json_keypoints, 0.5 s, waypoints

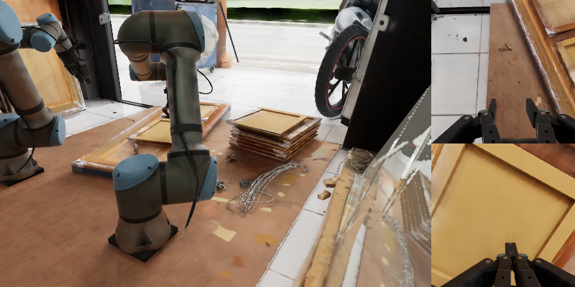R 595 9 93, 0 0 -100, 71 -70 0, 4. L 434 436 282, 43 0 -90, 0 -100 0, 49. Camera -442 -845 575, 78 47 -41, 52 -85 0
{"right": {"points": [594.7, 9.4, 212.9, 586.7, 17.5, 92.8, 603.5, 0.9, 92.9]}, "left": {"points": [382.6, 436.5, 390.8, 433.8, 401.6, 282.2, 433.8, 471.0, 282.2]}}

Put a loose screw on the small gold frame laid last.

{"right": {"points": [595.6, 9.2, 195.2, 588.6, 16.0, 75.2, 603.1, 1.8, 75.3]}, "left": {"points": [382.5, 436.5, 390.8, 433.7, 401.6, 282.3, 433.8, 471.2, 282.3]}}
